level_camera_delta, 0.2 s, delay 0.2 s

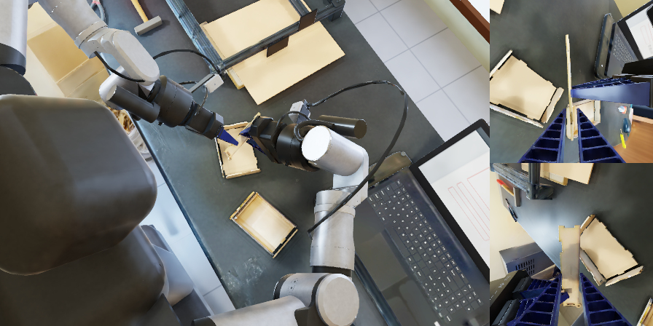R 4 915 343, -54 71 45, 55 71 -44, 27. L -27 913 331, 73 67 -16, 55 -71 -45, 16. Camera 1043, 0 96 29, 100 0 0

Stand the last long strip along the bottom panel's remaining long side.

R500500500500500500495 L502502500499500499495
